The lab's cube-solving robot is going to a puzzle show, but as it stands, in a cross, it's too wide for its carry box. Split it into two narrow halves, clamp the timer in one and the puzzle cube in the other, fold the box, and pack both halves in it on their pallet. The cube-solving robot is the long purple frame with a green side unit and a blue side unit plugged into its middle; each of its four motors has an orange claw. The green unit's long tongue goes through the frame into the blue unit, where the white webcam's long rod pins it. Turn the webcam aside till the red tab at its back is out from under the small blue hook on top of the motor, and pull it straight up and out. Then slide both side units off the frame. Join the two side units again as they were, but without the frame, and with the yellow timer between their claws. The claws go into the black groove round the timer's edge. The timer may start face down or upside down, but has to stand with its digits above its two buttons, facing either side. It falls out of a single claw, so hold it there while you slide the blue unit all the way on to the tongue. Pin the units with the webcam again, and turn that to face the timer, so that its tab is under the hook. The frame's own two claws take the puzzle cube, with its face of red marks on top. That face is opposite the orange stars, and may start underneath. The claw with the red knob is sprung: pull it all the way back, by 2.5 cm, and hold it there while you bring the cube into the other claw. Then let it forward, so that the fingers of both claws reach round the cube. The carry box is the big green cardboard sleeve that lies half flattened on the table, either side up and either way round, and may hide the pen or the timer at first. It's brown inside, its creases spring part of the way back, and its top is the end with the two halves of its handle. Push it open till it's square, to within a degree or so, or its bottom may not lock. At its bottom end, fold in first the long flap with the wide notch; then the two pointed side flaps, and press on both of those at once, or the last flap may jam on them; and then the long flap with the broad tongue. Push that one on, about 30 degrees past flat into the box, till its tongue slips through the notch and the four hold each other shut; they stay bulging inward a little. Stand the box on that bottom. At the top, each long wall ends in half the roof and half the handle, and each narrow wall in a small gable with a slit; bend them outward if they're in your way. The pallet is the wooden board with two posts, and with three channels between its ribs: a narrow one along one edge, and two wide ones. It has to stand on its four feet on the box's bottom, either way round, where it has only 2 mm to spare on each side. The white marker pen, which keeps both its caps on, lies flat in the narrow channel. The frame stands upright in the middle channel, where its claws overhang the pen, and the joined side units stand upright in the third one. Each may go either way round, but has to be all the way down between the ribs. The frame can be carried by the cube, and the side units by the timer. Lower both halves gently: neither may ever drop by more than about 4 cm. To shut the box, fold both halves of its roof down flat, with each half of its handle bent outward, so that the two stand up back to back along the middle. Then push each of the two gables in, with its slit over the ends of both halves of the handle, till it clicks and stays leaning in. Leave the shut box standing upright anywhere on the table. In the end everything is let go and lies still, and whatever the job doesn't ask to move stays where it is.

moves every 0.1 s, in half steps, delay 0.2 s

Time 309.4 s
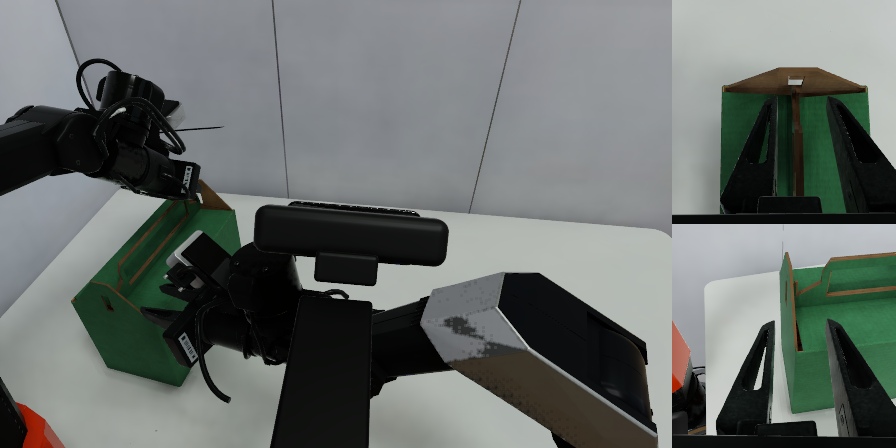C539 R447600337410518539540500592027 L444599394518571568597499475029

R451502510500498502489 L500506502508500499500
R461504507500498500491 L500500500506500499500
R464502504500498500494 L500494502508500499500
R468500504500498500495 L500492504508500499500
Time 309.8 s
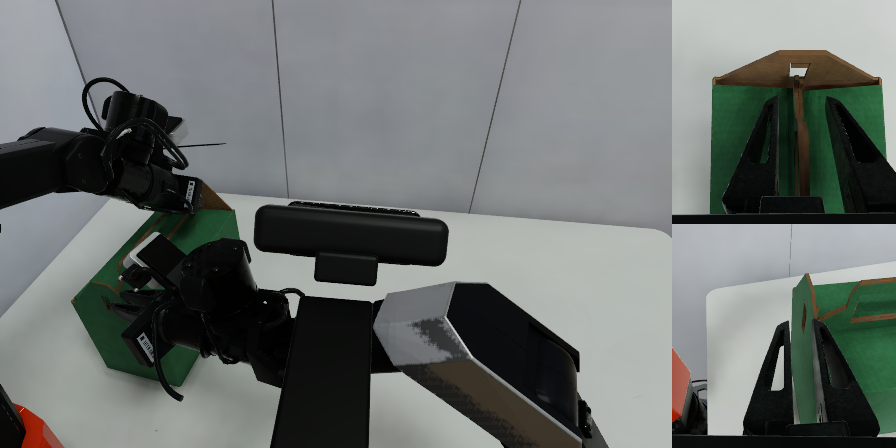C539 R437601338409518538539500592009 L444605394518571568597499475028

R474502503 L500490504506500497500
R478504501 L500488504506500497500
R480502500500496500500 L500488504508500499500
R484502498 L502488504508500499500
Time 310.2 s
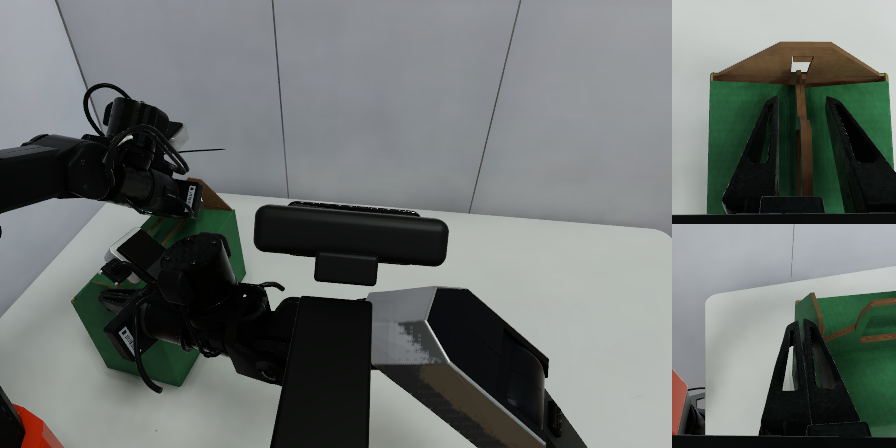C539 R432601339409518538539500592000 L444606394518571568597499476028

R490502499 L502486504506502499500
R496502500 L500482504506502499500
L500482504508500497494
L500484504506500499494
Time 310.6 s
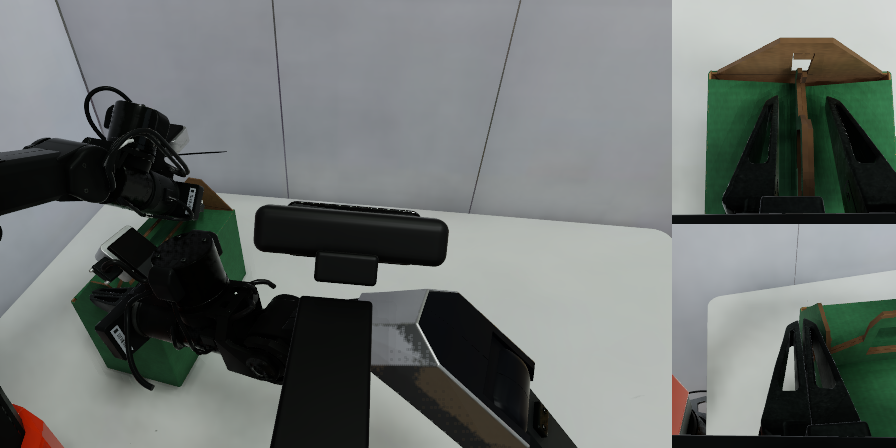C539 R430601340409518536537500593000 L444607394518571568597499476028

R498502498 L502482504506500499488
R498502498 L502482504506500497488
L500484504506500497489
L500484504508500499492
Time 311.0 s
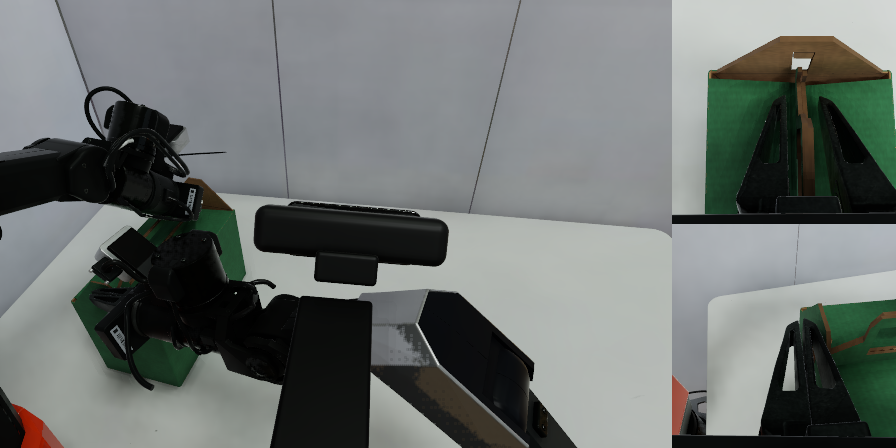C539 R430601340409518536537500593000 L444607394518571568597500476016

L500484504506500499494
L503482506508502497495
L503482506508502497495
L505482505506502497495
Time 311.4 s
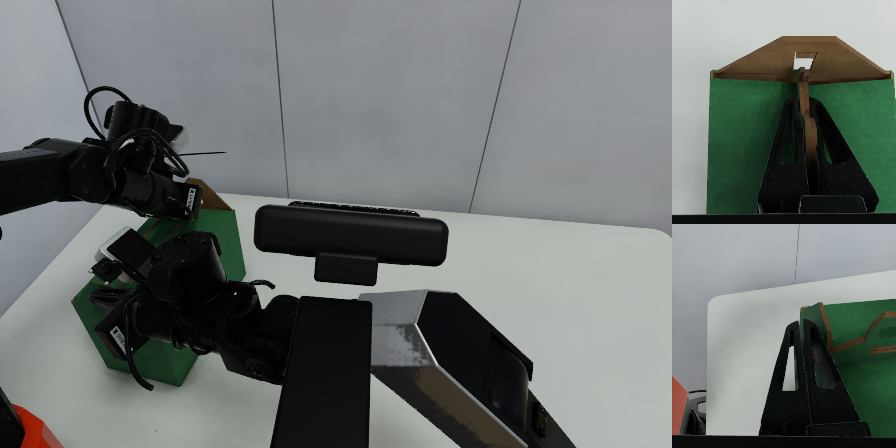C539 R430601340409518536537500593000 L443607394517571568597500476005

L504482503506502497504
L504482503508502497500
L504476503506502497500
L505470505506502497500
L504472503506502497500
L504478503506502497500
L504480503506500497500
L504482503506500497500
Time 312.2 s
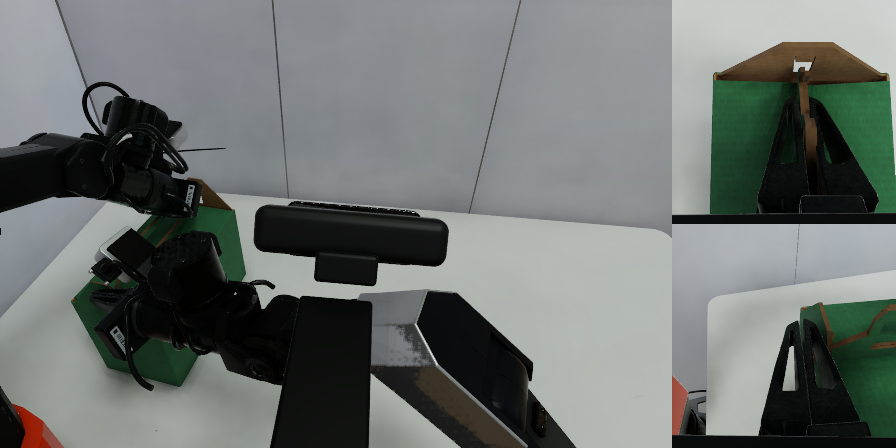C539 R430601340409518536537500593000 L443606394517571568597500476005

L502482504508502499500
L500482504508502499500
L502482504506500497500
L503480506508500497500
L503482506508502497500
L500484504506502499500
L503480506508500497500
L504482503508502497500
L504482503506502497500
L503480506508502497500
R487500508 L505482505508502497500
R474498517 L504486503506502497500
R481500526498496500500 L505482505508502497500
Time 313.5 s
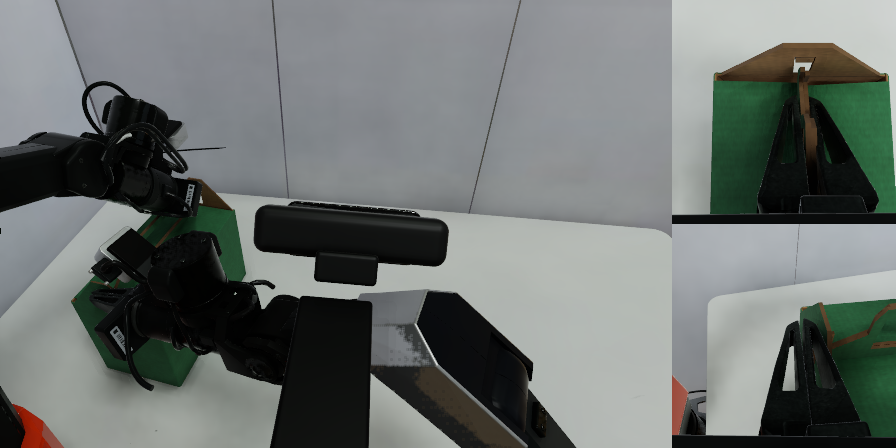C539 R429601340409518536537500593000 L443606394517571568597500476005

R495502529498494500500 L505482505508500497500
R508502535500496500500 L505482505508500497500
R508500529500494500500 L503482506508502499500
R507502523 L503482506508502499500
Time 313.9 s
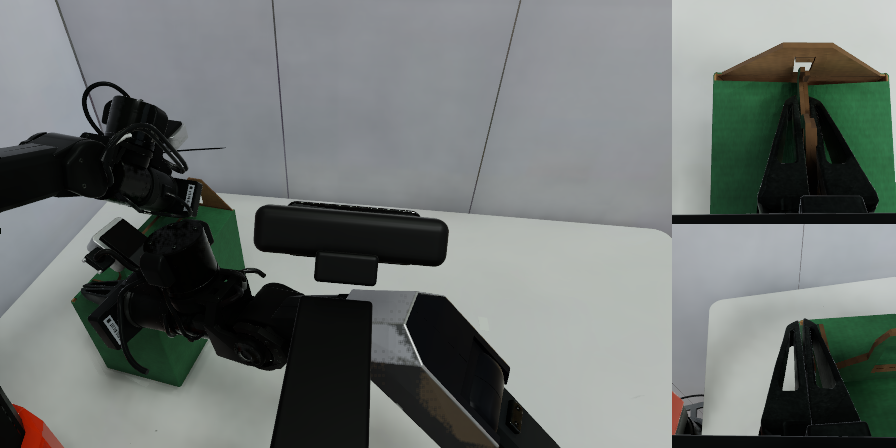C539 R426601343407518532533500594000 L443606394517571568597500476005

R507506523500496498500 L503482506506500497500
R507508521500494498500 L503482506508500497500
R505508522500496500500 L502482504508500497500
R504506518 L502482504506502499500
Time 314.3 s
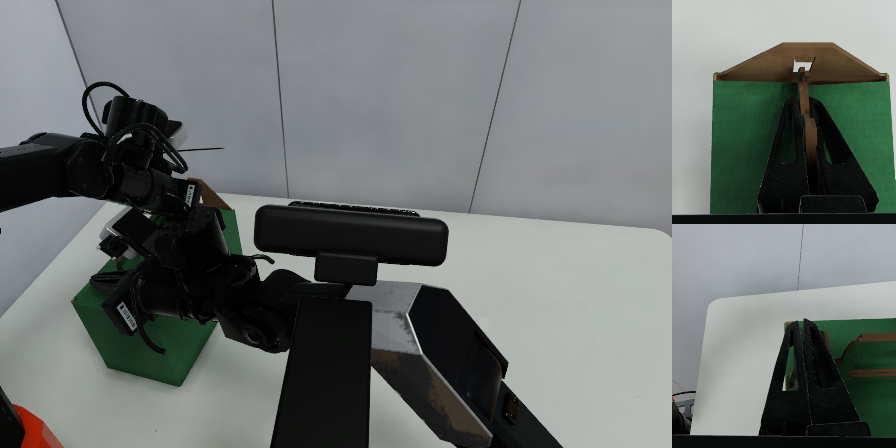C539 R427601346406518528528500596000 L443606394517571568597500476005

R503504510 L503480506508502499500
R499500492500506500500 L503482506508500497500
R497498478500514498500 L502484504506500497500
R507494471500514498500 L503480506508500499500
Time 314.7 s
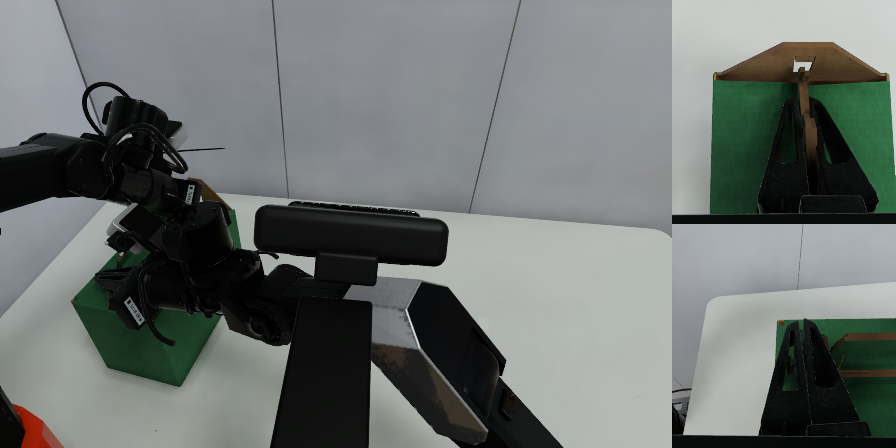C539 R428601348405518527527500596000 L443606394517571568597500476005

R512494464500508500500 L503482506508502499500
R527488475500506502500 L502484504506502497500
R532490482 L503480506506500497500
R531490486 L503480506508500497500
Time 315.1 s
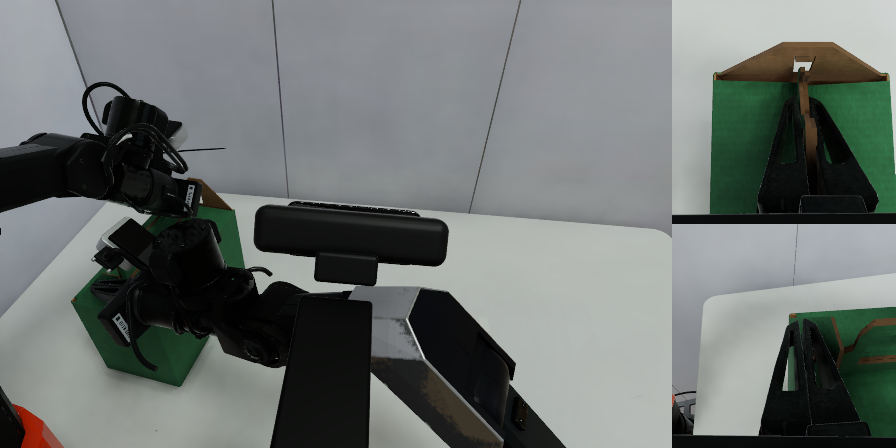C539 R428602344408519533534500594000 L443606394517571568597500476005

R525490489498502500500 L502482504506502499500
R521492489 L502484504506502499500
R517494490 L502484504506500497500
R517494490500504500500 L502484504508500497500
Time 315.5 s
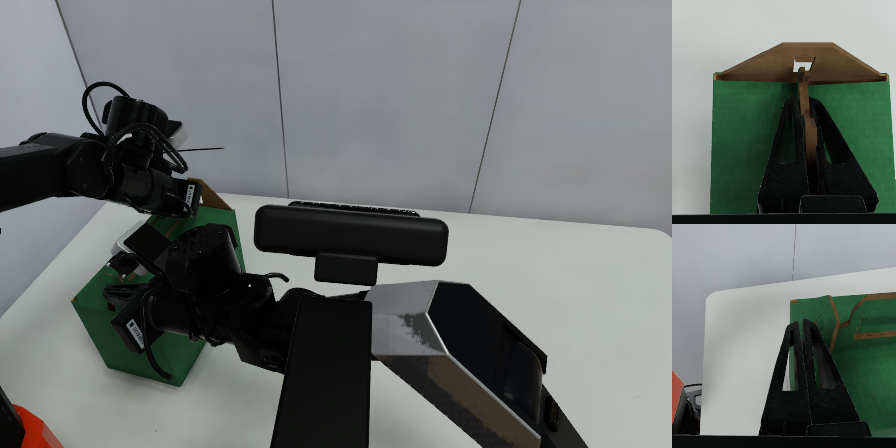C539 R433601341408519535535500594000 L443606394517571568597500476005

R517494492 L502482504508502499500
R515492490 L503482506508502499500
R511492495 L503480506508500497500
R506494497 L503480506508500497500
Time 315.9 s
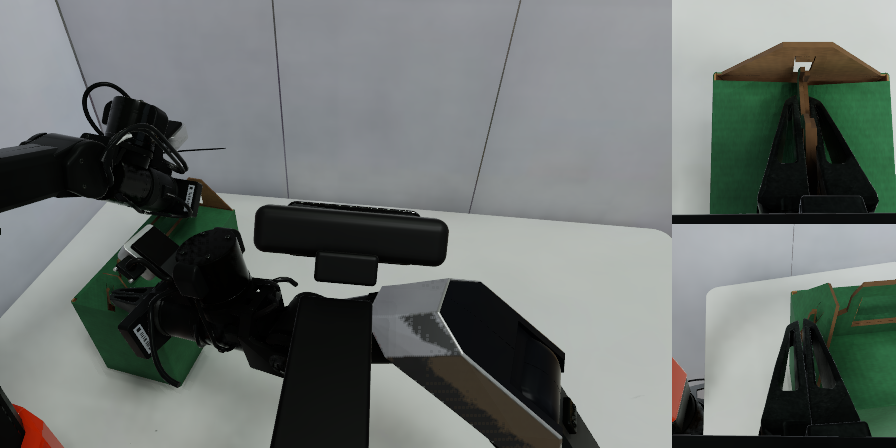C539 R436601340409520536537500593000 L443606394517571568597500476005

R504496498 L503480506508500497500
R502496498 L503480506508500499500
R502496498 L503482506508502499500
R502494498 L502482504506502497500
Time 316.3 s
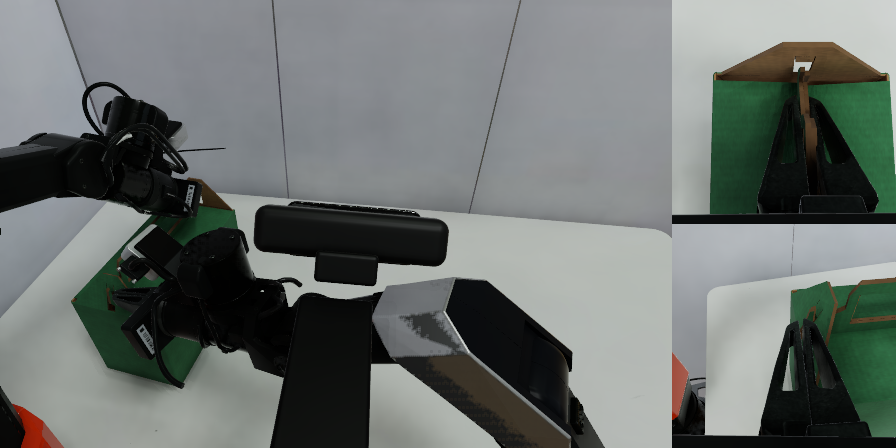C539 R437600339409519536537500593000 L443606394517571568597500476005

R502496500 L503480506506500497500
R502494500 L503482506508500497500
R502496500 L502484504506502499500
R502496500 L502482504506502499500
R502496500 L503482506508500497500
R502496500 L502482504506500497500
R502496500 L502482504506500497500
R502494500 L503482506508502499500
R502496498 L502484504506502499500
L502484504506500497500
L503482506508500497500
L502484504506500499500
L503482506506502499517
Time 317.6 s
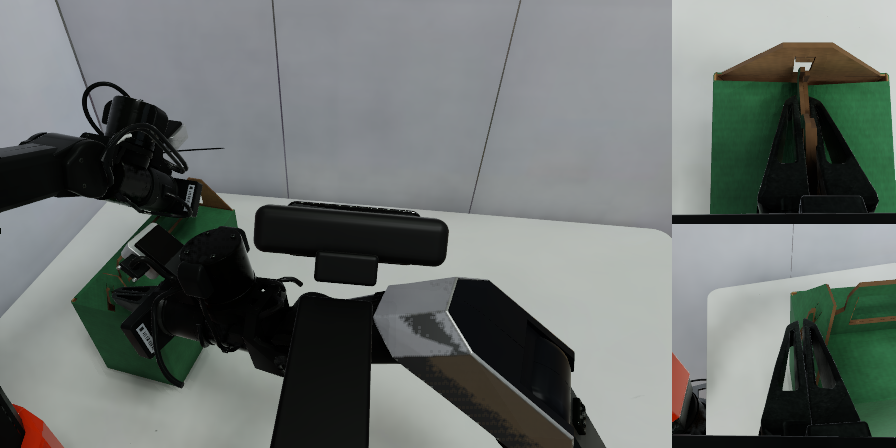C539 R437600339409519536537500593000 L443606394517571568597500476005

L503482506508502497517
L502482504508500497512
L502482504506500497500
L500484504506500499500
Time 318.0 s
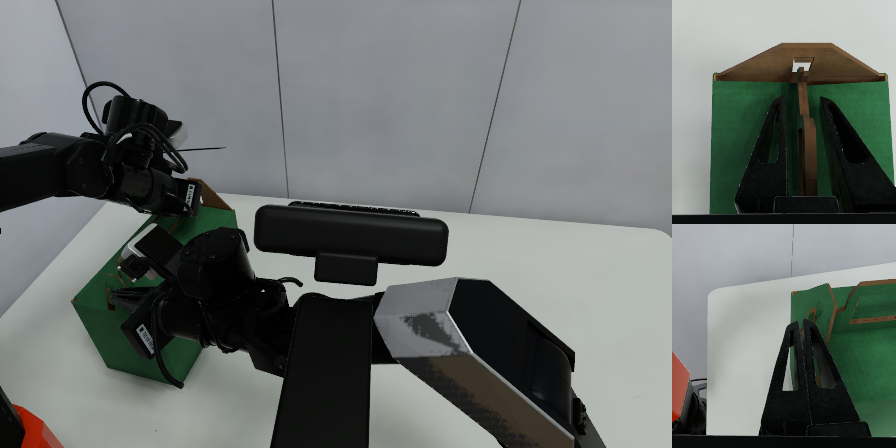C539 R437600339409519536537500593000 L443606394517571568597500476021

L500484504506500499500
L502484504508502499500
L503456506508500497500
L501428506510500497500
